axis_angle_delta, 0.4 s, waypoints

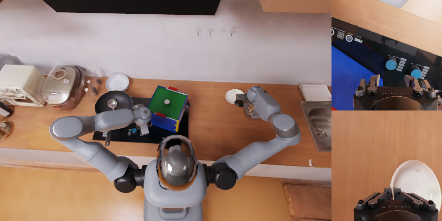R 580 -501 77, 37 7 -93, 93 -6 36, 5. L 352 181 166, 20 5 -98, -26 97 0, 53. Camera -138 24 1257, 49 1 -87, -2 -100 -2

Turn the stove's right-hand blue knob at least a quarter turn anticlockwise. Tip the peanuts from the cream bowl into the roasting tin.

right position: 2.1 4.3 -1.5; rotation: 0.92 -0.40 0.02 17.4; gripper: 0.0
left position: 0.0 0.0 0.0; gripper: 5.4
